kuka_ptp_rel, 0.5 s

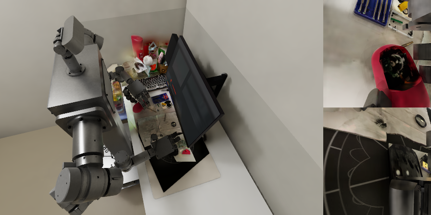R joints -139 97 -136 119 43 23 123, 309 -155 46, 7 59 -80, -94 32 15, 86, tips -60 -45 148, -84 -142 146, -63 -166 144, -6 -90 64. L joints -52 -90 -103 121 -94 -78 -75, 223 139 72, -7 -5 -100, 74 -67 -1, 48, tips -57 82 129, -68 144 127, -40 155 127, -11 105 32. Camera 181 -537 973, 16 55 -82, 96 -28 0

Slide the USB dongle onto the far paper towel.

R: PTP_REL {A1 0.70, A2 -0.79, A3 0.05, A4 -1.44, A5 -0.50, A6 1.53, A7 1.64}
R: GRIP(87.0)
R: SET_middle({middle_x 0.7, middle_y 1.2, middle_z -0.1})
L: GRIP(46.6)
